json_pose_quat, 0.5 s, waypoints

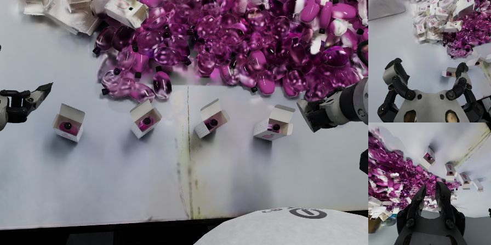R 293 -172 229, 11 7 -99, -50 86 0, 23. L 358 338 209, 78 -25 -58, -29 -96 2, 120. Camera 151 204 854, 19 -22 -96, -4 -98 21
{"right": {"position": [0.293, -0.172, 0.229], "rotation": [0.062, -0.259, 0.964, 0.018], "gripper": 0.023}, "left": {"position": [0.358, 0.338, 0.209], "rotation": [0.075, 0.880, -0.126, 0.453], "gripper": 0.120}}

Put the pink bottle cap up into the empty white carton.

{"done": true}
